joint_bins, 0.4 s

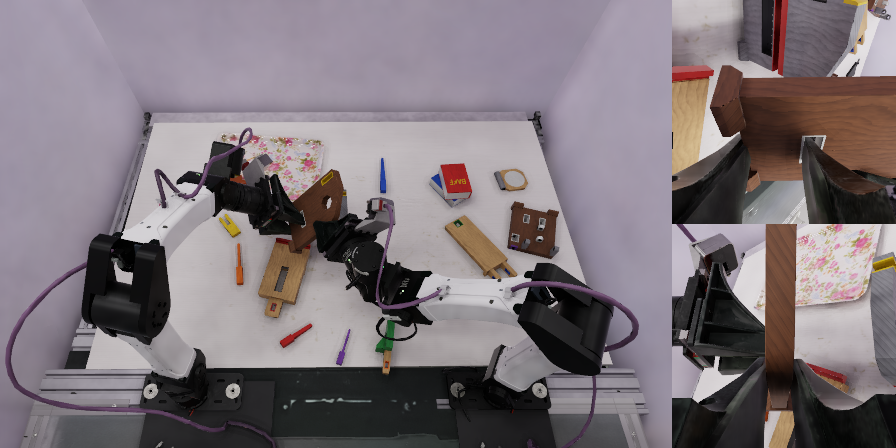R joints 62 87 42 36 39 47, 280 43 193, 92 39 -11, 23 -73 -65, 14. L joints -13 93 66 -32 41 -37, 316 106 144, 23 -73 -64, 10 -64 76, 39. Camera -189 24 952, 53 -1 -85, 0 -100 0

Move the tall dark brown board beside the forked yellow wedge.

128 128 128 128 128 128 0 133 126 132 113 132 137 159
